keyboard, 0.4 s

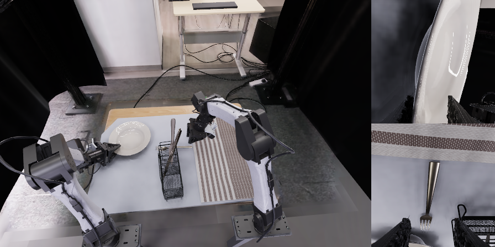R 14 741 508, -42 90 -10, 18 -2 -98, 40. L -339 782 481, 61 44 66, 27 -90 34, 32. Camera 815, -1 78 63, 100 1 0

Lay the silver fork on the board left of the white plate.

R> a18 f40 s5 z3 L> a2 r5 s3 z9
